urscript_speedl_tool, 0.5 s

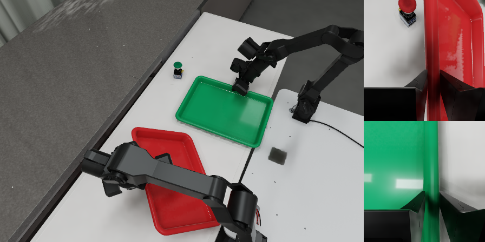R 225 846 748, -46 89 4, 40 17 90, 14. L -108 714 299, 5 92 39, 95 -17 27, 10. Camera 874, 0 83 56, 100 0 0

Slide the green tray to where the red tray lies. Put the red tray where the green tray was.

speedl(in_tool([0.007, -0.220, 0.041, 0.03, -0.02, -0.05]), a=5) # right
rq_move(255) # right
speedl(in_tool([-0.110, 0.032, -0.158, 0.38, 0.26, -0.97]), a=5) # left
rq_move(255) # left
